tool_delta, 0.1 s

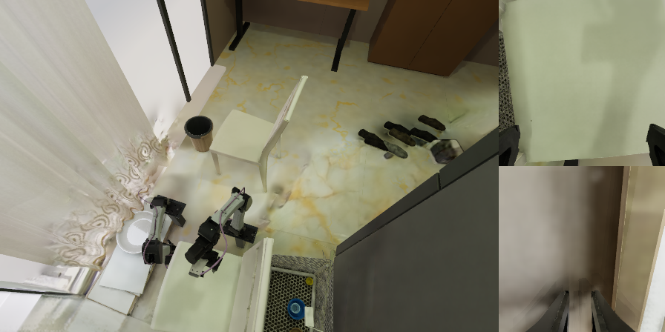R -620 1805 381, -52 84 14, -81 -54 24, 15. L -205 1171 172, -14 89 -44, -94 1 33, 90. Camera 1812, 0 85 52, 100 0 0

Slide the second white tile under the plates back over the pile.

R485504508496498496501 L500500500
